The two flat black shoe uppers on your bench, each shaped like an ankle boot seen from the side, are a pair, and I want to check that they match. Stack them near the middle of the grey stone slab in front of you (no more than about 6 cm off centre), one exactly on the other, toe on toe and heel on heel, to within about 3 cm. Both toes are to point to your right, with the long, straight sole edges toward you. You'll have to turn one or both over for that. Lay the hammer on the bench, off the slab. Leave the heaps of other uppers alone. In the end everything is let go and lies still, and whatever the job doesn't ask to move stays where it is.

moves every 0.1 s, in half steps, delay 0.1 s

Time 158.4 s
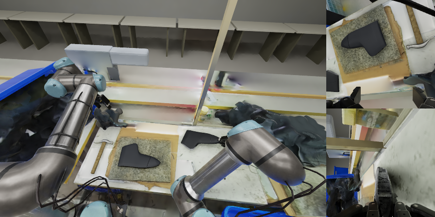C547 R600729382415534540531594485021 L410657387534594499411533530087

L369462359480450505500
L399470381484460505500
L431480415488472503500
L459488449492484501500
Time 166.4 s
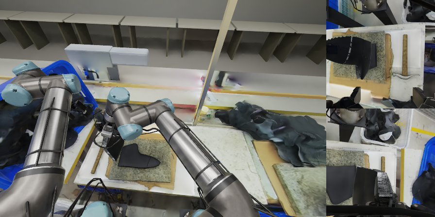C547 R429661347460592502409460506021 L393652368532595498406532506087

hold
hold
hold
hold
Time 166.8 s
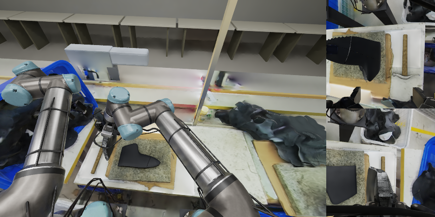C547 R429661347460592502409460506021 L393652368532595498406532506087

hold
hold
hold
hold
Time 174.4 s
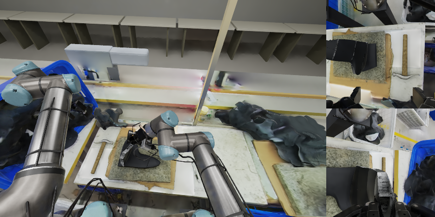C547 R458677345432573504427432504021 L393652368532595498406532506087

R532528498501500510490
R534530496501500510490
R536530496501500510490
R536532496501500510490
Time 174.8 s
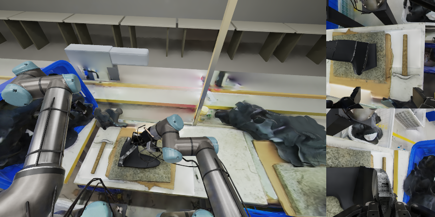C547 R462680344429571504430429504021 L393652368532595498406532506087

R532526498499500508490
R532526498499500508490
R532528498499500508490
R532530498499500508490
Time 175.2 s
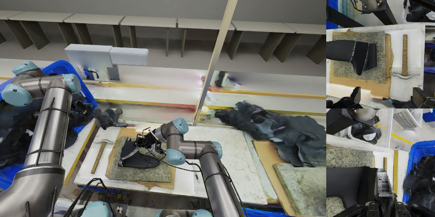C547 R466684344426568504433426504021 L393652368532595498406532506087

R534532498501502508490
R534534498501502508490
R530528498502502506490
R528528498499500508490
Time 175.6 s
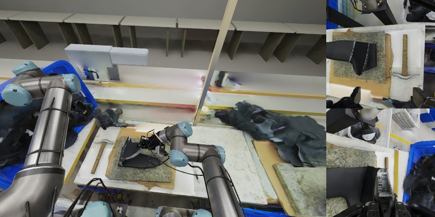C547 R470687344424565505435424504021 L393652368532595498406532506087

R528530498499500508490
R528534498499500508490
R530536498499500508490
R530538498499500510490
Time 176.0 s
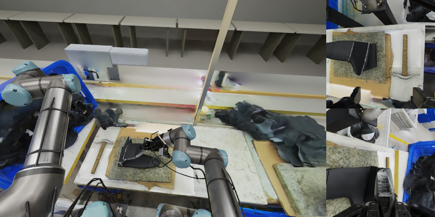C547 R473690344422563505437422504021 L393652368532595498406532506087

R526532498499500508490
R526532498501500508490
R524534498501500508490
R526536498501500508490
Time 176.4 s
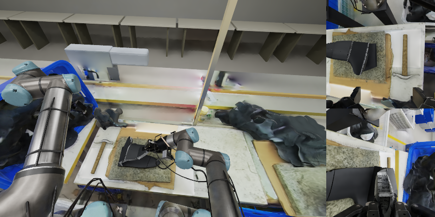C547 R476695343420560505440420503021 L393652368532595498406532506087

R526540498499500508490
R528540498499500508490
R522532497499500508490
R520532497499500508490
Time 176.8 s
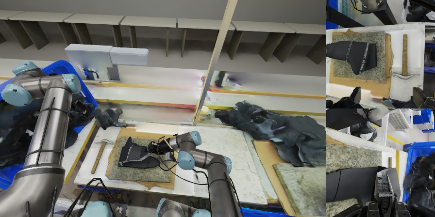C547 R479699343418558505443418503021 L393652368532595498406532506087

R518534499499500508490
R520538499499500508490
R520542499499500508490
R520542497501500508490
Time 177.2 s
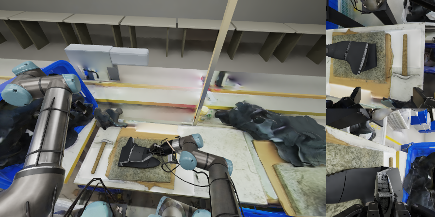C547 R481703343417555505445416503021 L393652368532595498406532506087

R520544497501500508490
R518544497501500508490
R518542499500500506490
R516540499500500506490
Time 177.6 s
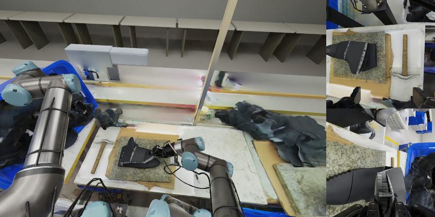C547 R484709343415552505448414503021 L393652368532595498406532506087

R512532499
R510530499
R508528499500500504490
R508528499
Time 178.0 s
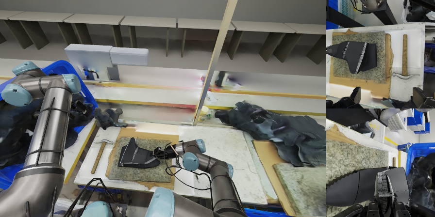C547 R485712343414551505449414503021 L393652368532595498406532506087

R508526501
R508526501500502504490
R506524500
R506522500
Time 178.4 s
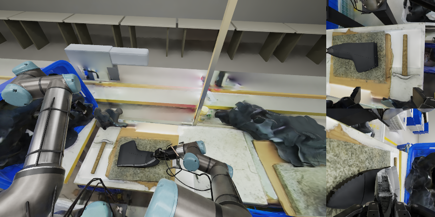C547 R486715343413549505451413503021 L393652368532595498406532506087

R504516500
R504514500
R504514500
R504514500500500502490
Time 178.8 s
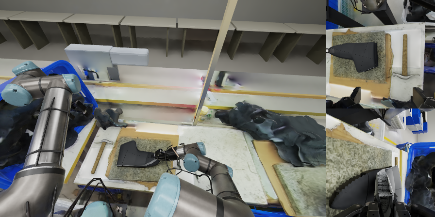C547 R487717343413549506451413503021 L393652368532595498406532506087

R504512500
R504512500
R502510500
R502510500
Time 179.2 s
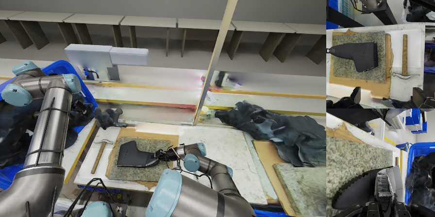C547 R487719343413548505452412503021 L393652368532595498406532506087

R502510500
R502510500
R502510500
R502508498502500502490
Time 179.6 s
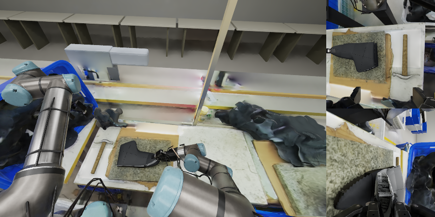C547 R487720343412548506452412503021 L393652368532595498406532506087

R502508498
R502508498
R502508500
R502508500
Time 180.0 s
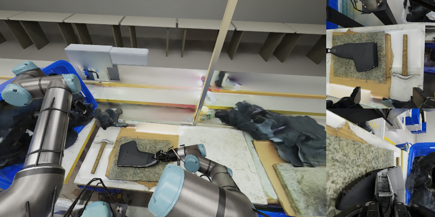C547 R487721342412547506453412503021 L393652368532595498406532506087

R502508500
R502506500
R502504500
hold
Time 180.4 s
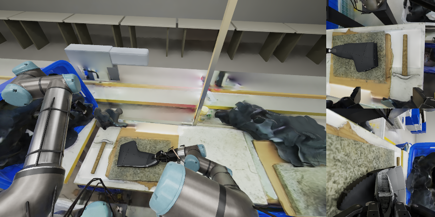C547 R487721343412547506453412503021 L393652368532595498406532506087

hold
hold
R500502500500500500529
R500502500500500500529
R500500500500500500529
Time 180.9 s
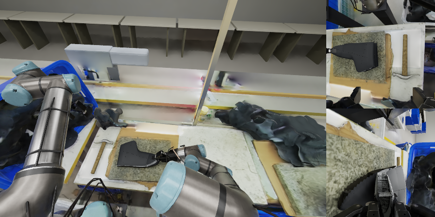C547 R488722343412547506453412503021 L393652368532595498406532506087

R500500500500500500529
R500500500500500500522
R500500500500500500508
hold
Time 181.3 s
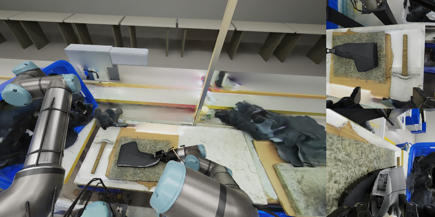C547 R488722343412547506453412503050 L393652368532595498406532506087

hold
hold
hold
hold
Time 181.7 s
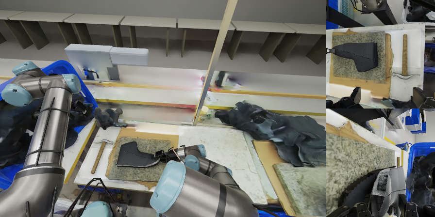C547 R488722343412547506453412503050 L393652368532595498406532506087

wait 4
R502500500
R506502498
R514504499
R522508497
R532508498
R540506499
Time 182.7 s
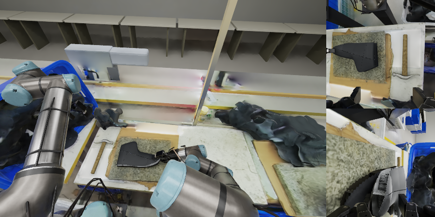C547 R490723342412547506453412503050 L393652368532595498406532506087

R538504498
R540502499
R542500499
R540500499
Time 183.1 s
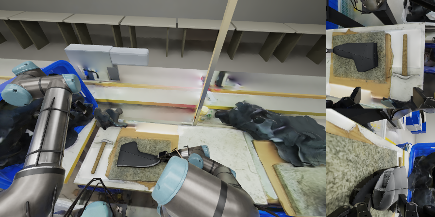C547 R495723342412547506453412503050 L393652368532595498406532506087

R542498499
R544496499
R546496499
R546492499
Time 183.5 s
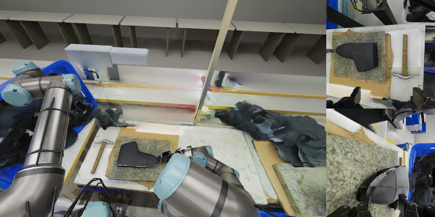C547 R500723342412547506453412503050 L393652368532595498406532506087

R546488499
R546486497
R540486499
R540482499
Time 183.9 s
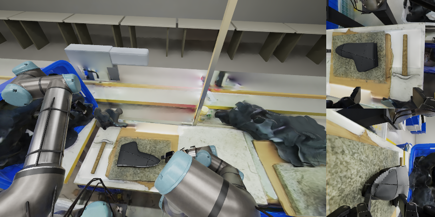C547 R505722341412547506453412503050 L393652368532595498406532506087

R538480498
R540476499
R540474499
R536476498
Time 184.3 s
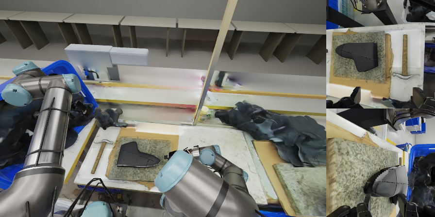C547 R509719341412547506453412503050 L393652368532595498406532506087

R534474498
R534470498
R534468498
R536466498
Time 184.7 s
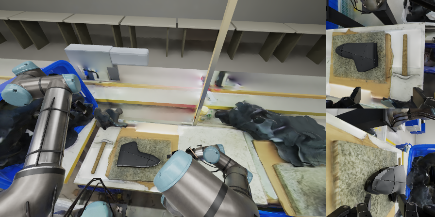C547 R514716341412547506453412503050 L393652368532595498406532506087

R536464498
R534464500
R534464500
R534462500
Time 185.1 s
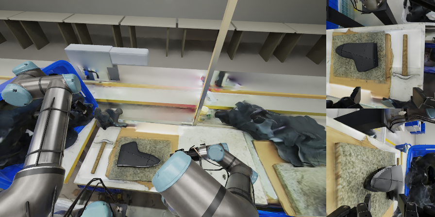C547 R517712341412547506453412503050 L393652368532595498406532506087

R532462498
R532462498
R532460498
R532460498
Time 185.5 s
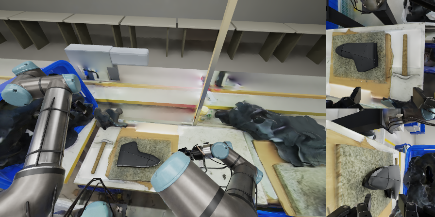C547 R521708340412547506453412503050 L393652368532595498406532506087

R530464500
R522472499
R514482501
R508490501
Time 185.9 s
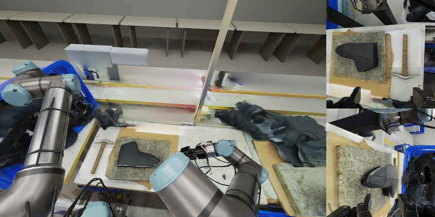C547 R525704340412547506453412503050 L393652368532595498406532506087

R504494500
R502496500
hold
hold
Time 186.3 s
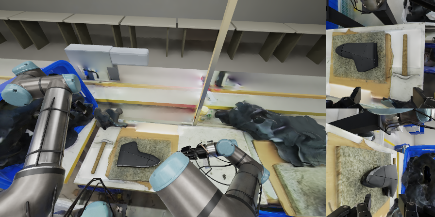C547 R525703340412547506453412503050 L393652368532595498406532506087

hold
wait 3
R500502500498500500537
R500502500498500500537
R500502500498500500537
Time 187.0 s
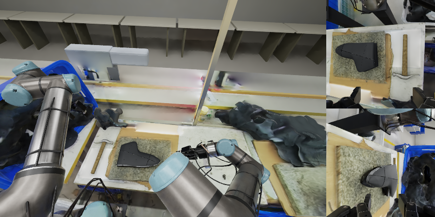C547 R525703340412547506453412503050 L393652368532595498406532506087

R500502500500500500537
R500500500500500500525
R500500500500500500510
hold
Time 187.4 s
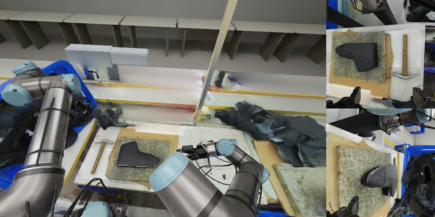C547 R525703340412547506453412503087 L393652368532595498406532506087

hold
hold
hold
hold
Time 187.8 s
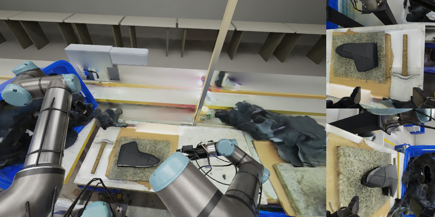C547 R525703340412547506453412503087 L393652368532595498406532506087

hold
hold
hold
hold
